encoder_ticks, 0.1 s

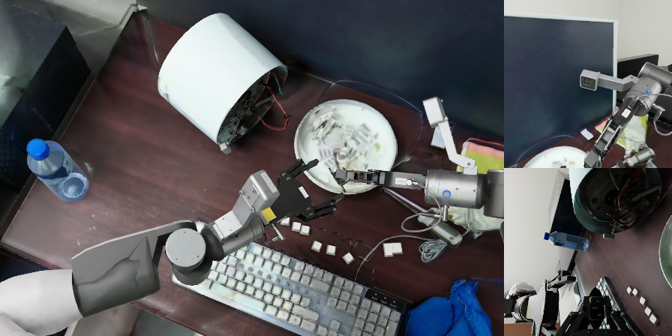R joints 61 29 -72 -56 90 58 47, 475 30 183, -15 93 -33, 37 -25 -90, 16. L joints -5 52 42 -125 -43 8 15, 438 60 211, 80 -57 -19, -58 -82 0, 64. Camera 113 54 1089, 32 13 -94, 38 -92 0
2747,2376,1231,1409,3072,2713,2579,16,1991,2643,2520,631,1555,2143,2222,64

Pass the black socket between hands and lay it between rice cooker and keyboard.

2747,2376,1231,1409,3072,2713,2579,0,1991,2642,2516,632,1553,2140,2218,66
